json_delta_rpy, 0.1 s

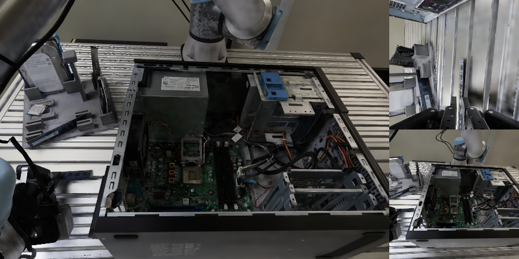R 473 -348 24, -82 -4 -57, 57 3 -82, 11. Camera 719 -109 469, -64 9 -76, 6 100 7

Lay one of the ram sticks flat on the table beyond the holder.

{"arm": {"position": {"x": 4.3, "y": 0.6, "z": 0.5}, "grip": 0.18}}
